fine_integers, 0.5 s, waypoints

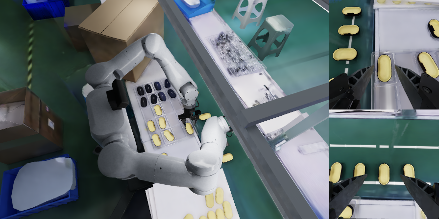R 537 -142 93, 39 0 -92, 1 -100 0, 82. L 405 10 54, -1 -43 -90, -100 2 0, 53. Camera 96 -401 1087, 16 48 -86, 95 -32 0
53722,-14215,9347,-30799,-87,-6176,8208,40550,1028,5419,19557,-19955,4366,5294

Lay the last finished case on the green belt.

53719,-14193,9365,-30793,-87,-6176,8228,40518,1235,3939,19491,-20025,4382,5270
